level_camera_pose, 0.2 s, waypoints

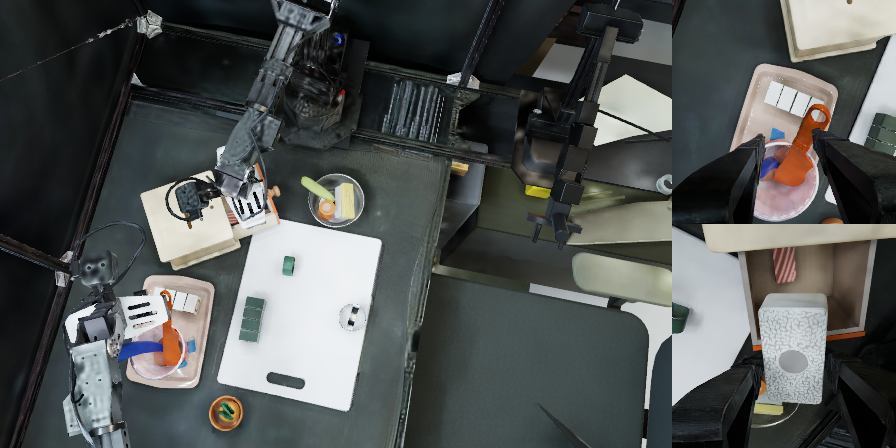R -155 1112 339, -4 99 10, -32 -11 94, 38. L -336 1030 126, -8 89 44, 97 -2 22, 29. Camera 1286, 1 97 25, 100 -1 0
R461778335496599510468489594038 L416757282492589544597498522029

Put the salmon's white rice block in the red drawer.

R458780338496599512469487594025 L416756282491589546597498522030
